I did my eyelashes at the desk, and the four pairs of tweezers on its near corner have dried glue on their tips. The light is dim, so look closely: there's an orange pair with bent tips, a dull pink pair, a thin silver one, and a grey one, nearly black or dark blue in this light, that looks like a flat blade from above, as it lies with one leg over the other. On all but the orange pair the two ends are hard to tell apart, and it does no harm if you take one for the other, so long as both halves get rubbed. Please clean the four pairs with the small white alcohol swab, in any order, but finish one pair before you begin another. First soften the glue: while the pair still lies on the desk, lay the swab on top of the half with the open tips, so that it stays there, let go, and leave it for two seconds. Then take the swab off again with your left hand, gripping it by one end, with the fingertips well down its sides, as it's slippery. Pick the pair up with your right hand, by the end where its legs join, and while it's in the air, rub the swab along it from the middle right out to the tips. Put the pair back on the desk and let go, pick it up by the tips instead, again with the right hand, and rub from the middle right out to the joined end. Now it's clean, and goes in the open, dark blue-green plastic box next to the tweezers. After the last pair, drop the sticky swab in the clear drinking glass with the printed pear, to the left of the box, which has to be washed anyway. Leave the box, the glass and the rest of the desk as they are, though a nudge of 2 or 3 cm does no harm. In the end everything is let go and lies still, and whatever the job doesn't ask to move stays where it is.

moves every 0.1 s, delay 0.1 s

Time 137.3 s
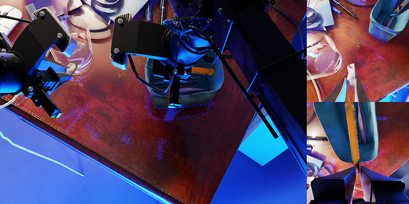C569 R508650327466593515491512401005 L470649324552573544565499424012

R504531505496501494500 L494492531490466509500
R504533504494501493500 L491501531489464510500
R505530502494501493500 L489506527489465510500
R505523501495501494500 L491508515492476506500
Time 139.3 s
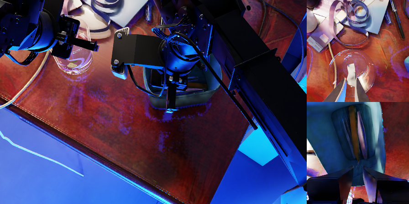C569 R510658328471595513491511401015 L467648338514586550594505466012

R513478496507500505500
R529489490504499503500
R541494487
R551495483
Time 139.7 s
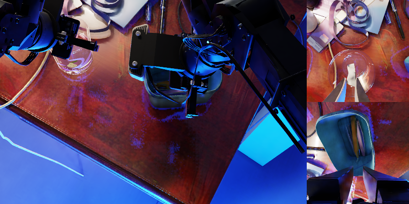C569 R521651323469593518490516402015 L467648338514586550594505466012

R556495481
R554495480
R553495480
R542497483
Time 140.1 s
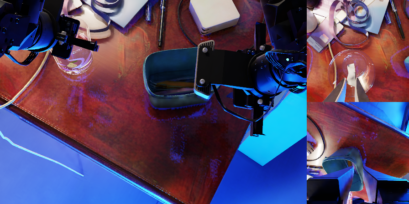C569 R544648315469593520489517402015 L467648338514586550594505466012

R532498486
R515501491
R505502495
R498502497
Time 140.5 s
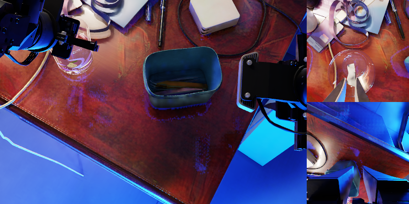C569 R553647312468593520490518402015 L467648338514586550594505466012

R498502497
R498502497
R498502498
R498502498
R499502498
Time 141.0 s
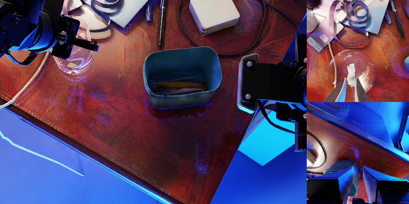C569 R552647312467592520491518402015 L467648338514586550594505466012

R499502499
R499502499
hold
L499500500500500500515
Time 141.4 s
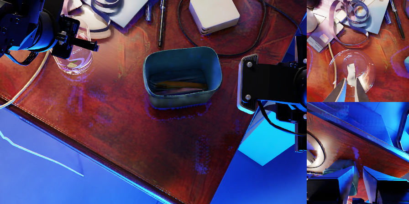C569 R552647311467592519491517402015 L467648338514586550594505466012

L499500500500500500515
L500500500500500500510
hold
hold
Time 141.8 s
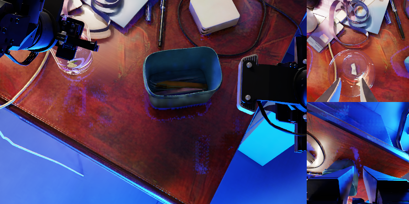C569 R552648311467592519491517402015 L467648338514586550594505466027

hold
hold
L498498492
L495497484
L490492471
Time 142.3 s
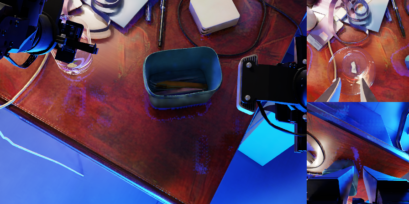C569 R552648311467592519491517402015 L466649335513587548594505466027

L488486463
L486485459
L486486458
L489490466
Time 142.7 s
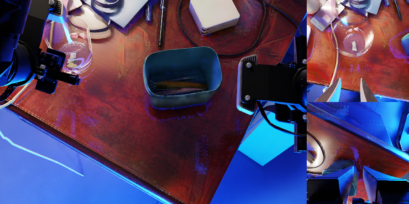C569 R552648311467592519491517402015 L460644319513586549594505466027

L492492474
L496497486
L498498495
hold
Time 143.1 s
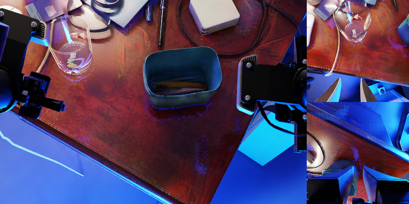C569 R552648311467592519491517402015 L458642313514586550594505466027

hold
hold
hold
hold
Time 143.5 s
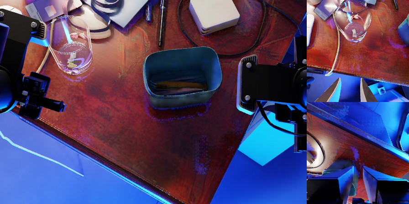C569 R552648311467592519491517402015 L458642313514586550594505466027

hold
hold
hold
hold
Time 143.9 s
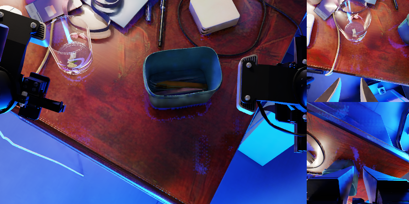C569 R552648311467592519491517402015 L458642313514586550594505466027

hold
hold
hold
hold
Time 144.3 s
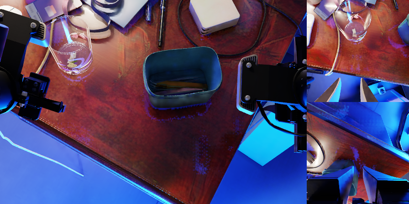C569 R552648311467592519491517402015 L458642313514586550594505466027

done
